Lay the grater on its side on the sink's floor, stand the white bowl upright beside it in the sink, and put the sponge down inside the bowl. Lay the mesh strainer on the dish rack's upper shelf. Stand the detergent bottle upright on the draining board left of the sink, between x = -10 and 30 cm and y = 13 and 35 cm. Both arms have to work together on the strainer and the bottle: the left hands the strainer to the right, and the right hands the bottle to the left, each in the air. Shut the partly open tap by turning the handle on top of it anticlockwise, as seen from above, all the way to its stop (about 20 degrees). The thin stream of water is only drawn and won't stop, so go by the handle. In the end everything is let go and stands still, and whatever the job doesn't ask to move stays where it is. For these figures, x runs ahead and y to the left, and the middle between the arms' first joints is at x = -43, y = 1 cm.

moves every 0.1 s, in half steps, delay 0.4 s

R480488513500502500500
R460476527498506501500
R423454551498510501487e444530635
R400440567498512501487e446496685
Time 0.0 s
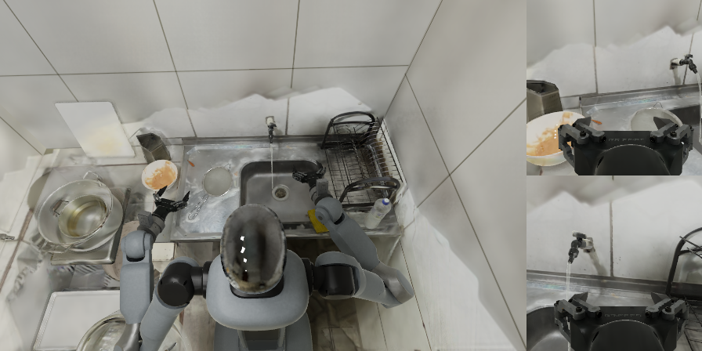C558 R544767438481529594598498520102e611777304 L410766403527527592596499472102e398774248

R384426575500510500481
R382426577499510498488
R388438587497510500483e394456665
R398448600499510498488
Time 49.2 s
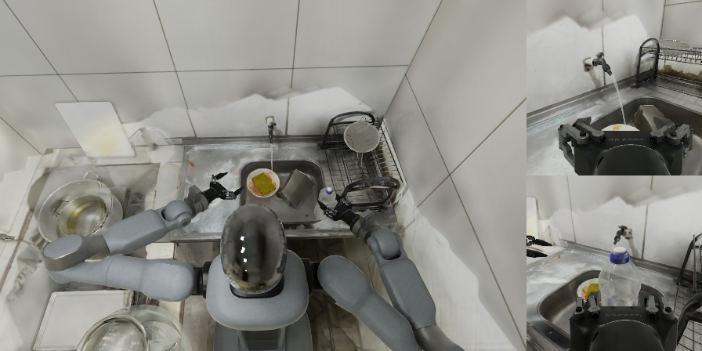C558 R551756391448537577582499557061e618721250 L472767414566531568572500430101e354711312

R375502577499484498490 L518506513e508508529
R376500579502486499490 L513506510
R379502582502488499490 L513506507
R381502578500486497490e443494679 L512504508
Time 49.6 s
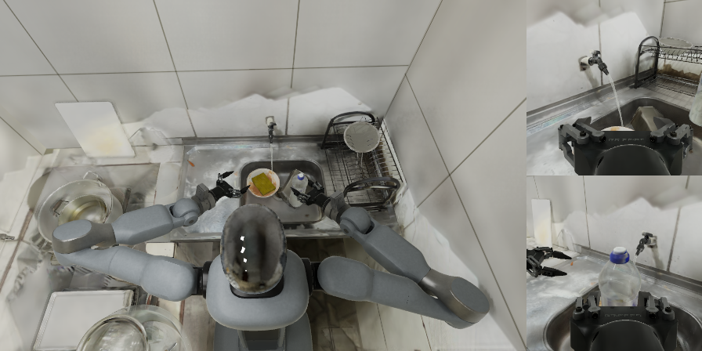C558 R525756407441538571577500564061e634717291 L478769417566532568572500430101e356710322

R386500581502488499490e433510653 L512504508
R415498566501492502490 L512504508
R442500546 L512506508
R476500524 L505502506
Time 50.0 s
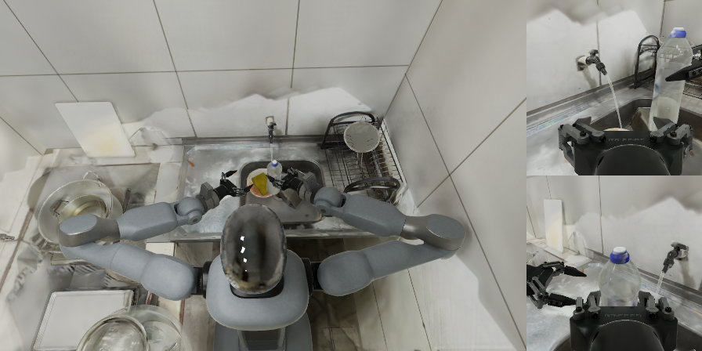C558 R500757422434538565570499571061e630711331 L481770419566532568572500430101e358710327

R492498509 L501500504
R502498506
R501498504
R503498503
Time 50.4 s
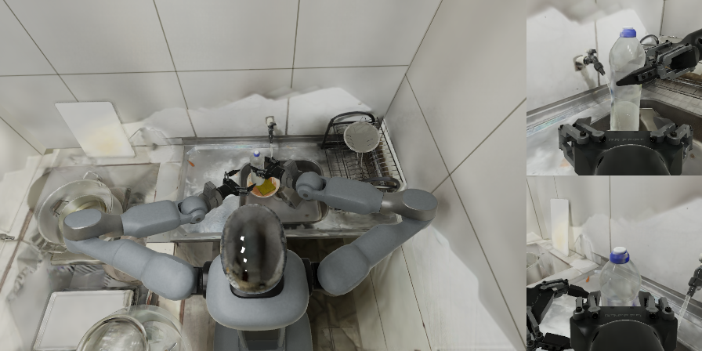C558 R487757431432538562567500574061e622712349 L483771420566532568572500430101e359710330

hold
hold
L510506512
L523512522
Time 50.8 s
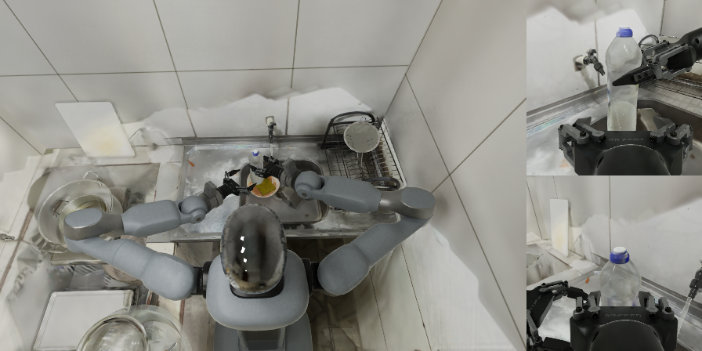C558 R487757432432538563568500574061e621712350 L483771420566532568572500430101e360710332

L535518534502500499493
L541520541502500499494
L534520536500500500493
L527514530
L513508516500500500460
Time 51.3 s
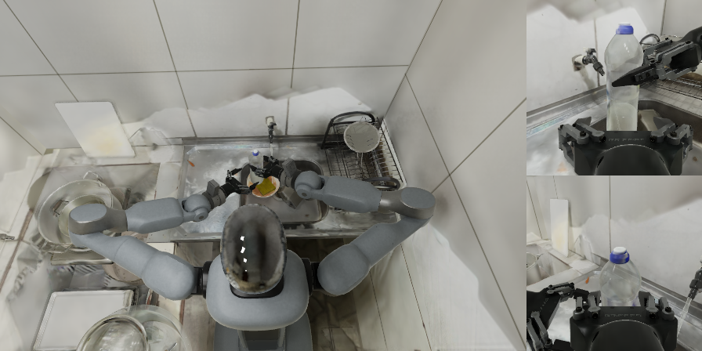C558 R487757432432538563568499574061e621712350 L488773424566531568572500430100e363710338

L505502506500500500460e501512502
L498500501500500500462e496510495
L499502498500500500481
L499502498500500500485
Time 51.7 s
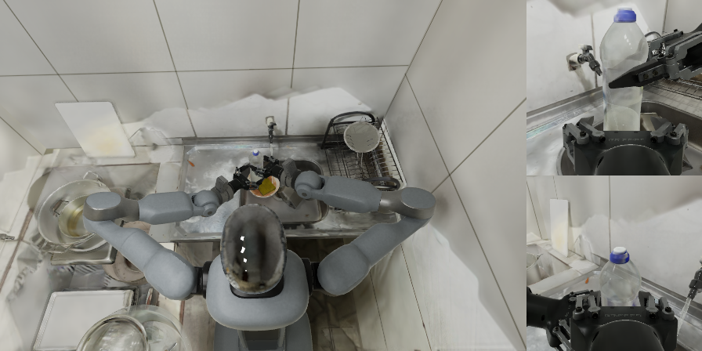C558 R487756432432538563568499574061e621712350 L493776430566531568572500430084e368711346

L499502498500500500485
L499502498500500500485
hold
hold
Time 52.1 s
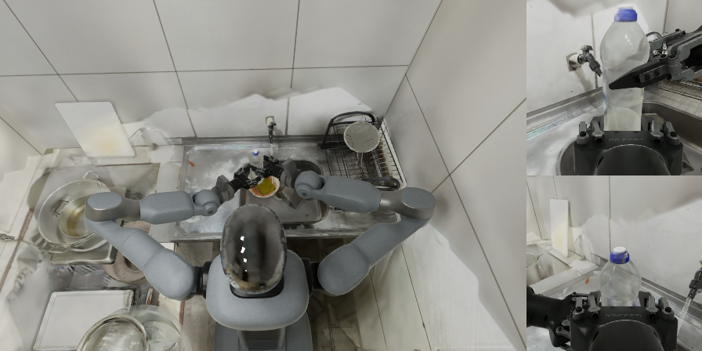C558 R487756432432538563568499574061e621712350 L493776430566531568572500430061e368712347

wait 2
R501500502500498497538
R501500502500498497538 L500502500498500501490
R515494490500500500531
R527490473500500500512 L505490503
R551476449 L504490502
R566466432 L501494502
R592472449500508500500 L476496502500496500490
